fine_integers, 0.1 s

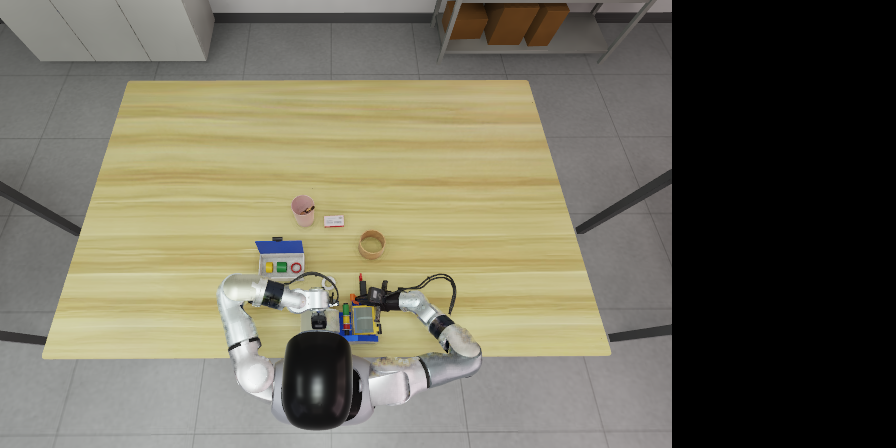R 217 -95 93, 14 85 -50, -99 16 0, 0. L 212 20 114, 20 2 -98, 6 -100 0, 15. Camera 14 -26 1101, 40 0 -92, 0 -100 0
21698,-9464,9314,-14327,16862,8209,0,21249,2001,11376,-31140,-994,-3145,1520

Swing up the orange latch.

21713,-9478,9311,-14332,16860,8213,0,21362,1906,11563,-31136,-1019,-3178,1435
